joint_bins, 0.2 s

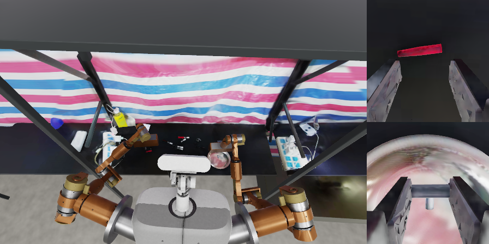R joints 151 -98 -81 -97 -8 114 2, 460 -213 57, 21 3 -98, 12 -99 -1, 22. L joints 23 81 -60 -94 -31 117 -62, 456 265 58, 3 -1 -100, 13 -99 1, 30. Camera -132 -15 1280, 55 4 -83, 6 -100 0

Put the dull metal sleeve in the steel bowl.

123 124 132 136 124 114 125 49 128 128 128 128 128 128 128 87
